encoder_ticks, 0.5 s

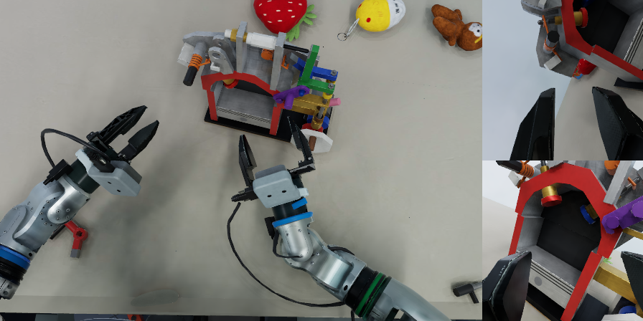R joints -30 -43 57 -11 19 -10 -40, 338 -81 112, 95 27 16, 20 -91 35, 72. L joints -17 58 -19 3 13 -28 5, 351 97 131, 72 -69 8, -27 -39 -88, 28. Camera 80 -42 663, 36 0 -93, 0 -100 0
1706,1558,2693,1928,2266,1937,1597,72,1856,2711,1836,2084,2191,1724,2106,28

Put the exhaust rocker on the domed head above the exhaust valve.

1815,1253,2606,1682,2526,1782,1747,82,2147,2861,1970,1886,1943,1819,2068,37
